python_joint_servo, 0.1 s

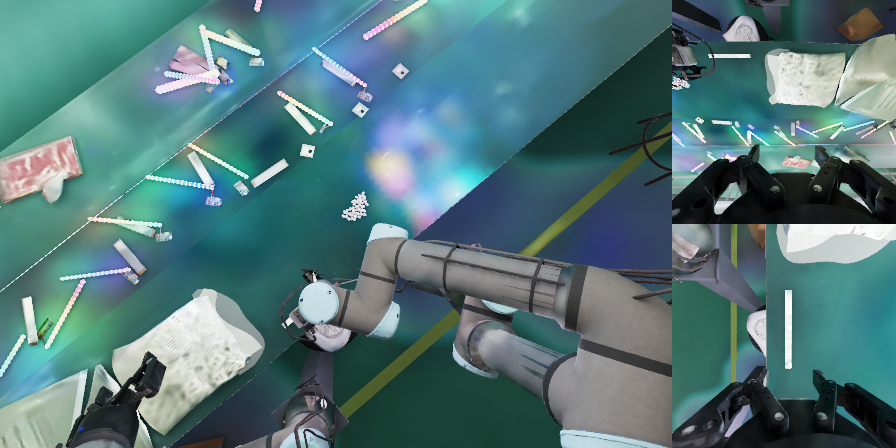R joints 125 -90 128 -126 -91 124, 255 33 97, -1 -3 -100, 100 2 -1, 73. L joints 71 -126 111 -103 -81 -15, 377 365 436, 49 1 -87, 1 100 1, 88. Camera 295 -32 1059, 9 -7 -99, -63 -77 0
right.servo_j([2.182, -1.575, 2.227, -2.204, -1.587, 2.165])
right.gripper.move(0.073)
left.servo_j([1.247, -2.201, 1.944, -1.796, -1.411, -0.263])
left.gripper.move(0.088)

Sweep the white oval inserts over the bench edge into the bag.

right.servo_j([2.183, -1.629, 2.183, -2.106, -1.587, 2.167])
right.gripper.move(0.087)
